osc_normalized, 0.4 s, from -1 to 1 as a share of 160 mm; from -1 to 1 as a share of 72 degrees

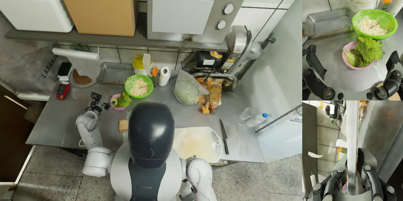R 122 -338 64, 96 -29 5, -2 -23 -97, 12. L 457 344 255, 93 -27 -26, -28 -96 -2, 121. Camera -81 -15 1167, 51 3 -86, 7 -100 1

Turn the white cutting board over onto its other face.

[-0.044, 0.022, -0.235, 0.149, 0.001, -0.002, 1.00, 0.000, 0.000, 0.000, 0.000, 0.000, 0.000, -1.00]
